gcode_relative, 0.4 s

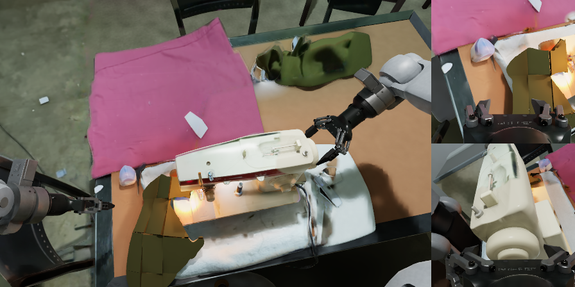R 392 -276 229, -30 77 -57, 88 0 -47, 102. L 370 289 184, 15 -43 -89, -32 -87 37, 69. Camera 108 33 948, 45 -9 -89, -19 -98 0

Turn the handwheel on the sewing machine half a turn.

T1 G91 G1 X0.2 Y-0.1 Z0.9 A-0.2 B0.0 C0.1 S84.9
T2 G91 G1 X0.0 Y0.0 Z0.0 A0.0 B0.0 C0.0 S70.3
